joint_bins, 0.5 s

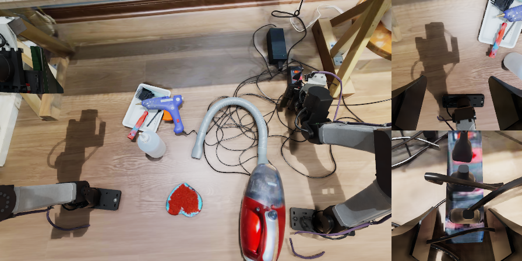R joints 13 111 44 39 15 7, 460 -336 23, 89 -6 -45, -6 -100 1, 72. L joints 11 85 109 -86 6 9, 277 438 309, 48 -2 -88, 0 -100 2, 87. Camera 58 -3 720, 31 7 -95, 9 -99 -4

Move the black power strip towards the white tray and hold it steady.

128 137 131 134 126 128 94 128 128 128 128 128 128 255
